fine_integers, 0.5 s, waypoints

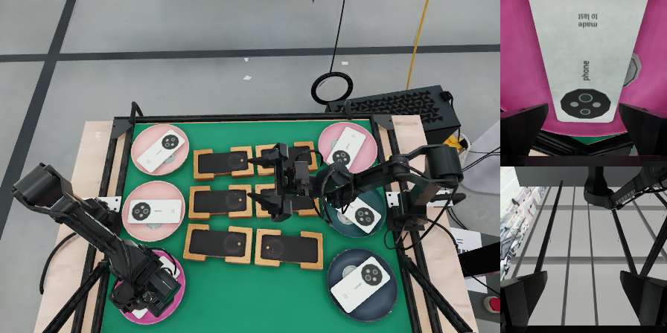R 19 0 304, 0 91 41, -100 0 -1, 80. L -214 314 35, -31 28 -91, -64 -77 -2, 80. Camera -274 -6 989, 42 1 -91, -1 -100 -2
1878,25,30386,-9021,8873,13732,7980,-21393,31433,3521,-27477,9895,5957,7980

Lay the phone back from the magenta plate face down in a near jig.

1880,25,30386,-9022,8866,13719,7980,-21432,31472,1527,-27479,9865,5927,7980
